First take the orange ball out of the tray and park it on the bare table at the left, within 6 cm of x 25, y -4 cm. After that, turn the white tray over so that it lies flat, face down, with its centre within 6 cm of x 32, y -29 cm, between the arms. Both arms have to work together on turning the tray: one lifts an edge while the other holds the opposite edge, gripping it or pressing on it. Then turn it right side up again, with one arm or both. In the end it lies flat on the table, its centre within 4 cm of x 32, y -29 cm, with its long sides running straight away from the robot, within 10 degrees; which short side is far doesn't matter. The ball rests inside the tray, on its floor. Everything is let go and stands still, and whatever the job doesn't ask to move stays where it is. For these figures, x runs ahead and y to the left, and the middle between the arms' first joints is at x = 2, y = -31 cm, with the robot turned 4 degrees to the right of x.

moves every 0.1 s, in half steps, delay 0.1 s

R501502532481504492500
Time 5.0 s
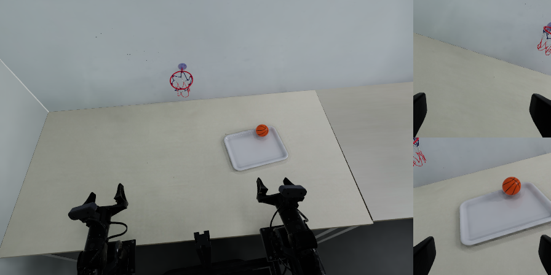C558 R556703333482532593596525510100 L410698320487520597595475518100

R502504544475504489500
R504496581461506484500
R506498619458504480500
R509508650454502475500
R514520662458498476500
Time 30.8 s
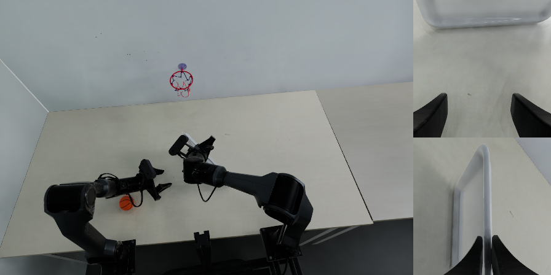C558 R489699362501572570562445556007 L453730345570558541551499414061

R483502506504490498493 L501500492
R491502505 L500500496
R496502502
hold
hold
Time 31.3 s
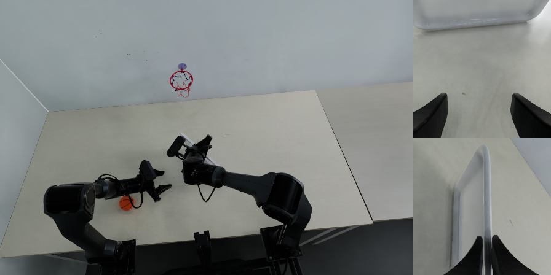C558 R487699363498571571559443558007 L454730344571558540550499414061

hold
R504500504510496497540 L484478496501482494509
R507502509519494494540 L467458491501466490509
R498506500522492496540 L464450498498450482505
R489508487524492498540 L469450509496442478500
R478510476524490498540 L472458517494438475500
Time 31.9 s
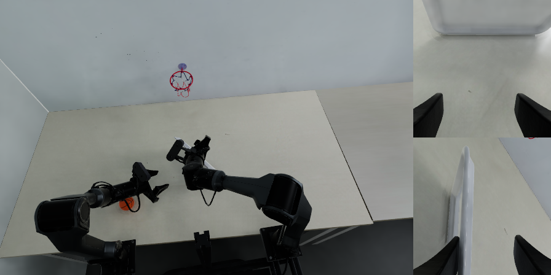C558 R486699363494563577554437556058 L450724342566553553565495424069

R475512469524490498533 L470466519494436475500
R473518467524492496516 L468478515490436475500
R475520465526492499505 L465484513486436475500
R473528465528496497500 L461490512483436472500
R472536463529498495500 L457496510479438472500
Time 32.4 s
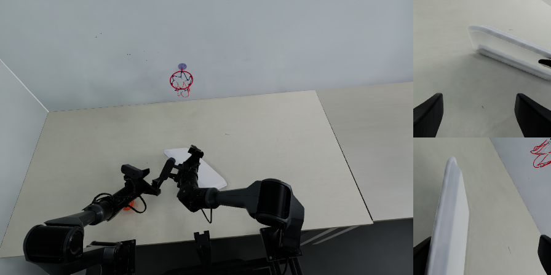C558 R476706354484550585544427552099 L444717345544546577590477462069

R473544465525502490500 L457498506477440470500
R477546468523506488500 L455500504475442469500
R482546476519508492500 L456502500469446467500
R482550480515508495500 L462494502471448467500
R489544489512508503500 L462494500465452468500
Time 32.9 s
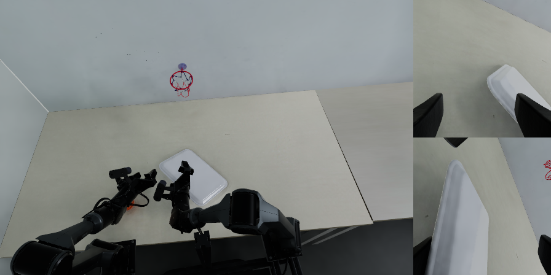C558 R469722345485543589535418546099 L435716345522553582589454506069

R494538495512508505500 L460496498463456470500
R498526500510508505500 L457496492456458474500
R502518504510510505500 L451494489452458473500
R503504506509510507500 L453492485452458473500
R505496509511508507500 L460490482453460471500
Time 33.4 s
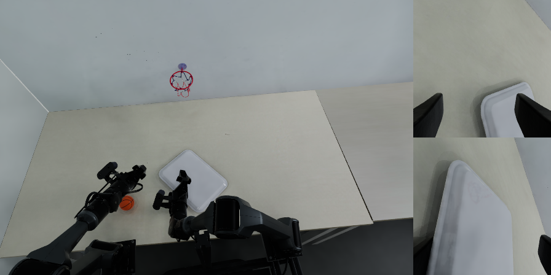C558 R467732343486543589535418545099 L427715344510570571573446543069

R493490493509508507500 L464488480455460467500
R478488480508506505500 L466488479457460464500
R489460487497520514500 L470490479458464460500
R508432499486534523500 L474492479460466456500
R536434520477550532500 L487494487473480469500
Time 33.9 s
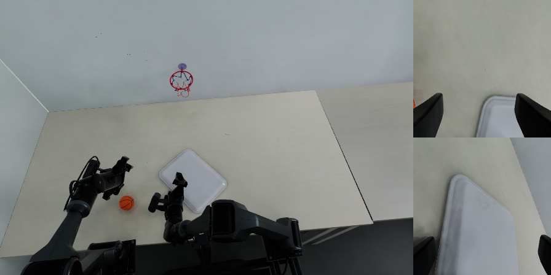C558 R463731341486542590540420543099 L418712341509586551542450576069

R555446538472560535500 L501498494486494482500
R570470547470568535500 L508500499493502493500
R576484548467568533500 L506498501496504496500
R576494546467570533500 L506498503
R576498544467570533500 L506498503
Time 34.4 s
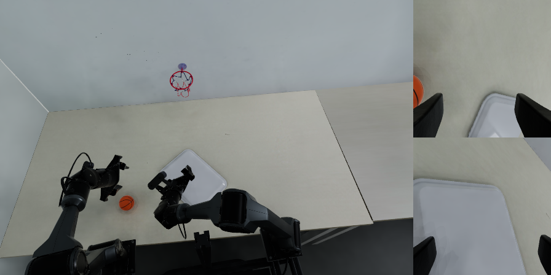C558 R470724348507559581572441537099 L416711340514588545531453583069

R572502541467568533500 L506498503
R572504541465568533500
R568508539464568535500 L540510500496508502500
R565510537464566535500 L578522500492514503500
R561512534466566535500 L602530500489516505500
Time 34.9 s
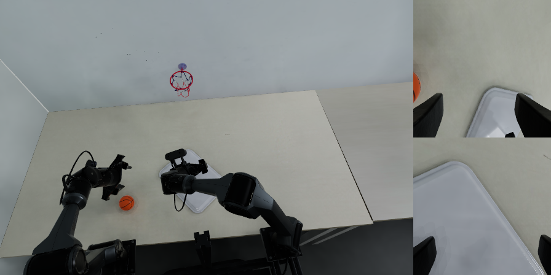C558 R485727358524580555595468506099 L423712340518589541536455582069

R559512534466564535500 L604534502491516507500
R557512532466564537500 L602538504493516507500
R555512532466564537500 L604540504495514508500
R551512529468564537500 L602546504497514506500
R547514529468564537500 L600550504497514506500
